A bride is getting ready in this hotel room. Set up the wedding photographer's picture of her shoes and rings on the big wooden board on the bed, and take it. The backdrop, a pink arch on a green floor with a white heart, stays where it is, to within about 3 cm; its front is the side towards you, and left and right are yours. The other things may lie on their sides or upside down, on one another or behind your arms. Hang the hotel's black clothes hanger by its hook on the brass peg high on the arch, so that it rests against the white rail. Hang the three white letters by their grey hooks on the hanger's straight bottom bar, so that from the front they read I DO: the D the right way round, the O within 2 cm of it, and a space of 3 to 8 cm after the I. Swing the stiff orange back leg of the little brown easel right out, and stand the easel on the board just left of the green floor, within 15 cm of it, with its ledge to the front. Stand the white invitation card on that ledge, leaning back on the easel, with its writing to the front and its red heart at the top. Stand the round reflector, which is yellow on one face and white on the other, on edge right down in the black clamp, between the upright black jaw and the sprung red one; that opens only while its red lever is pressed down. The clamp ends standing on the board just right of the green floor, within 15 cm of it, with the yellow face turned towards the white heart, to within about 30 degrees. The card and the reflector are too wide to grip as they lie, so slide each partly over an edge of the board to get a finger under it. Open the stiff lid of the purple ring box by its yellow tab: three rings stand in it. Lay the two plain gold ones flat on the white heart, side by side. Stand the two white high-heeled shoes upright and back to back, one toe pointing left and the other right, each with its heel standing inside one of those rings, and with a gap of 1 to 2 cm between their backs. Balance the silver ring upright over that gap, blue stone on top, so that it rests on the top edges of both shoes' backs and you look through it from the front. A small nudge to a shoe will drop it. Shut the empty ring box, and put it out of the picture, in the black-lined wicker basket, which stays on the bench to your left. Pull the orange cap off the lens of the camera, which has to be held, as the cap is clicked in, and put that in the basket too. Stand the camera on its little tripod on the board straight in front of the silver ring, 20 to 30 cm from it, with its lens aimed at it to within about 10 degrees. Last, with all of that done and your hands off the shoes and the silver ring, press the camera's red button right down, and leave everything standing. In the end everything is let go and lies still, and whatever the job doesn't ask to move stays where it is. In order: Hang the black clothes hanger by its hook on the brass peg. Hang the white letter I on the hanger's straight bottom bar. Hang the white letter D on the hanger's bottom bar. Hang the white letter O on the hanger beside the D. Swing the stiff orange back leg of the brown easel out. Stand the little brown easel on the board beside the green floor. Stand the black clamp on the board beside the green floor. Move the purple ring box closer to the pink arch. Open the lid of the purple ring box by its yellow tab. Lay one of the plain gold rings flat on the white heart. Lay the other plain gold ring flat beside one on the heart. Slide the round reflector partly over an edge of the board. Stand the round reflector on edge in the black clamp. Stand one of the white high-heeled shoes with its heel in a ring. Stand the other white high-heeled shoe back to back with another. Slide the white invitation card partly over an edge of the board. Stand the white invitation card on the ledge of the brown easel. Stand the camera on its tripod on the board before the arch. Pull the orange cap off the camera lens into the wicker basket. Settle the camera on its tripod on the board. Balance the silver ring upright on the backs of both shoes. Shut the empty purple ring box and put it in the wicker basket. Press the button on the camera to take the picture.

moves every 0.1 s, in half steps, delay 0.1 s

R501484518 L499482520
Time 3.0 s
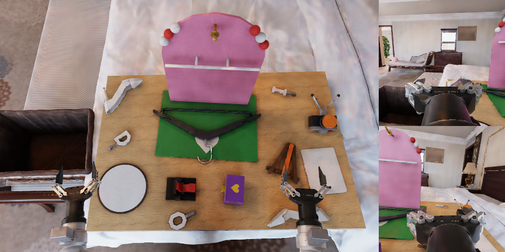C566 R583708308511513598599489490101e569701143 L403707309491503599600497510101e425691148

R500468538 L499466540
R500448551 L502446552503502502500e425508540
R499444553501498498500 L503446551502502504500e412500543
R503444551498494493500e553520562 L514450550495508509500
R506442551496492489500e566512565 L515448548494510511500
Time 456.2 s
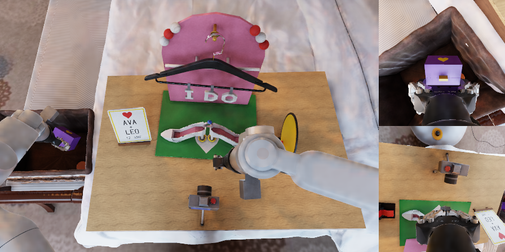C566 R515704304477594524403479491000e614618254 L356763346492598516587514453092e390626277

L500574500
L497546500
L498544503
L499552507
L501560498
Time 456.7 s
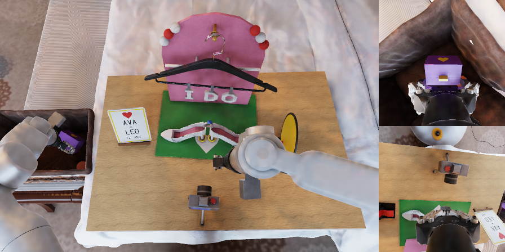C566 R515704304477594524403479491000e614618254 L355777347492598516587515452092e393638280

L499538502
L499530502
L501528506
L502528501
L500522503
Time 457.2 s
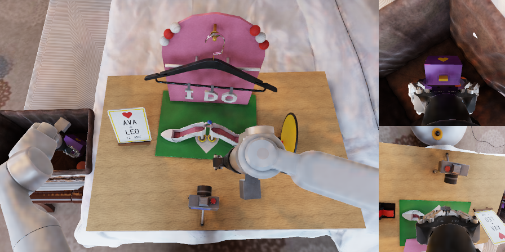C566 R515704304477594524403479491000e614618254 L355787347492598516587515452092e396649281

L500516503
L500510503
L500508503
L500512503
L502514501
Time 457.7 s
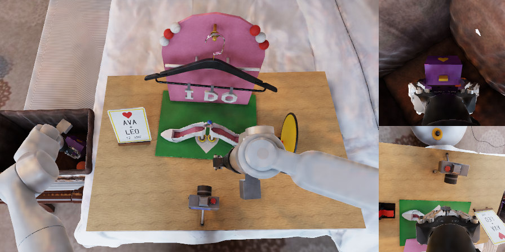C566 R515704304477594524403479491000e614618254 L355790347492598516587515452092e397653281

L502514501
L503508502
L503504502
hold
hold
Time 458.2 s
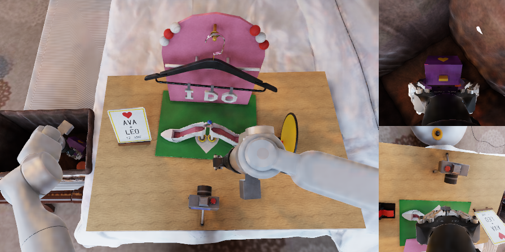C566 R515704304477594524403479491000e614618254 L355793347492598516587515452092e398656281

hold
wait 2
L500500500502500501514
L500500500502500501510
L498498499500498500508
hold
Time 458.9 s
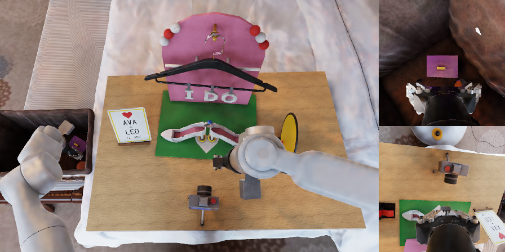C566 R515704304477594524403479491000e614618254 L356793347491598517587516452100e398656281

hold
hold
hold
L500488500
L500476500
L498462499
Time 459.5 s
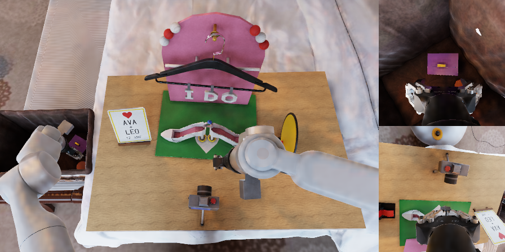C566 R515704304477594524403479491000e614618254 L356791347491598517587516453101e397654281

L498456496
L500452497
L501452498
L500450497
L500448497
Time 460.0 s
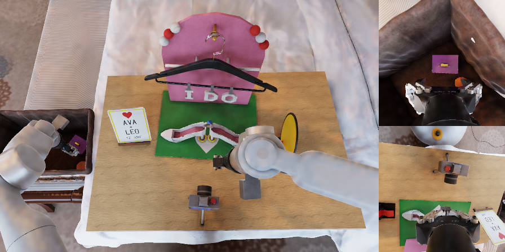C566 R515704304477594524403479491000e614618254 L356780347491598517587516453101e393641280

L498436499
L500426497
L498414499
L500408497
L501404498
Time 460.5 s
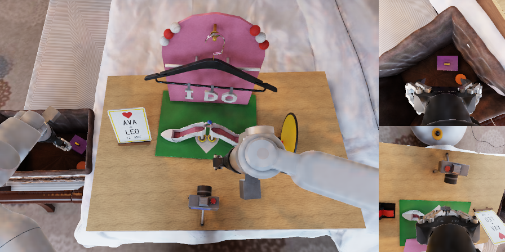C566 R515704304477594524403479491000e614618254 L355761347491598517587516453101e389625276

L501406498
L501408498
L500406497
L500420497
L500434497
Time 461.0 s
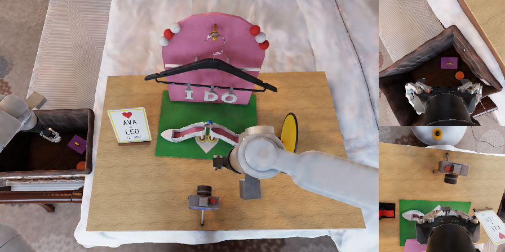C566 R515704304477594524403479491000e614618254 L356737347491598517587516453101e387608269

L499466494e511472496
L498488499e513486506
L498500496
hold
hold
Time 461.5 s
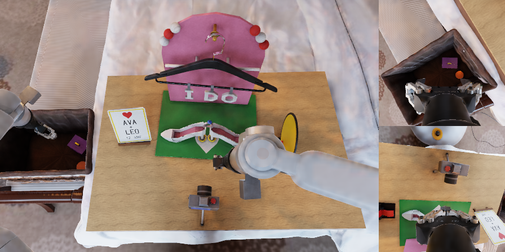C566 R515704304477594524403479491000e614618254 L356731347491598517587516453101e388603268

hold
R496494479495498496500
R494490459490494490500
R488488442488490483500
R485490435488488483500
R488494454492490488500
R490500461493492489500
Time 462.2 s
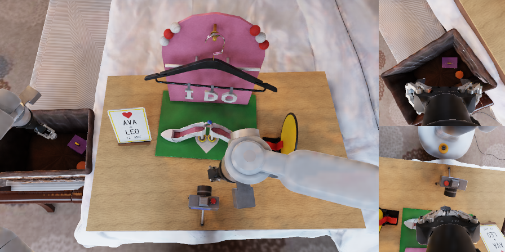C566 R514702292487598514401488488000e608612258 L356731347491598517587516453101e388603268

R492504458492494488500e466460514
R492506458493494489500e463452511
R495504471495494491500
R496504479497496495500
R498504483497496495500
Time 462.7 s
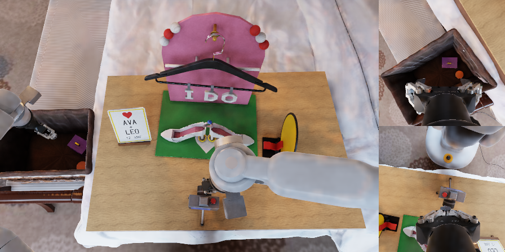C566 R512703283494600507401495484000e601605261 L356731347491598516587516453101e388603268

R499506482497496495500e476466501
R498506483497496495500e473460502
R500504487497496495500
R497504485497498495500
R497506485497498495500e478478503
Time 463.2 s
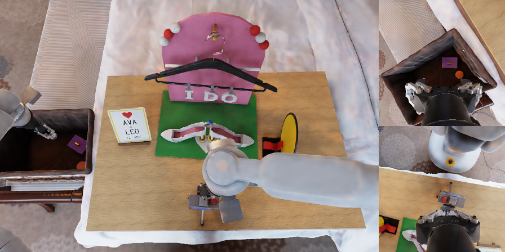C566 R512704279498600504402498482000e597600262 L356731347491598516587516453101e388603268

R499504489e480474499
R501500496
hold
R500502497
R500502497
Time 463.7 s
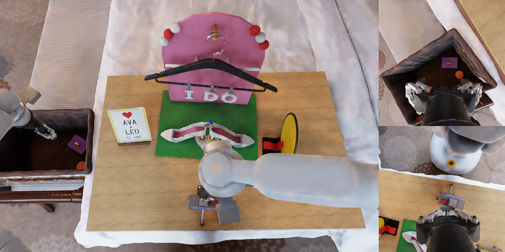C566 R512705278499600503402500481000e594597262 L356731347491598516587516453101e388603268

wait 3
R500506497
R501512496
R500514497
R501514498
R500514500e493496502
R500512500e494494501
